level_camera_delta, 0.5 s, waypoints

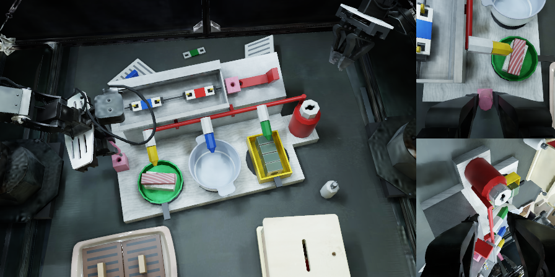R 269 620 469, -30 79 -54, 13 -52 -84, 30. L -216 667 295, 42 90 9, 23 -2 -97, 16. Camera 805, -2 91 42, 100 2 0

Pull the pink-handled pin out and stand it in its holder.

R491512537490532499501 L492516497498501508484
